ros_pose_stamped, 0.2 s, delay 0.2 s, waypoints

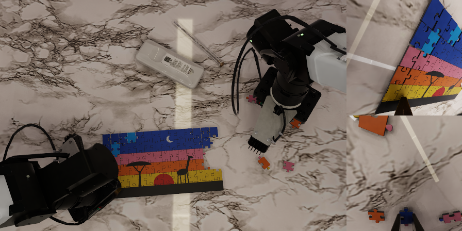R 291 -215 19, -5 -5 -100, 53 84 -7, 14. L 144 88 17, 20 -43 -88, 52 -71 47, 0. Camera -2 -4 859, 32 -1 -95, 2 -100 2
right_pose: {position: {x: 0.2911, y: -0.2154, z: 0.0195}, orientation: {x: -0.277, y: -0.960, z: 0.033, w: 0.019}}
right_gripper: {position: 0.0135}
left_pose: {position: {x: 0.1436, y: 0.0877, z: 0.0166}, orientation: {x: 0.925, y: 0.291, z: 0.030, w: 0.244}}
left_gripper: {position: 0.0000}

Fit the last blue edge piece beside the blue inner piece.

right_pose: {position: {x: 0.2953, y: -0.2134, z: 0.0423}, orientation: {x: -0.574, y: -0.818, z: 0.035, w: 0.007}}
right_gripper: {position: 0.0111}
left_pose: {position: {x: 0.1412, y: 0.0940, z: 0.0108}, orientation: {x: 0.927, y: 0.291, z: 0.027, w: 0.233}}
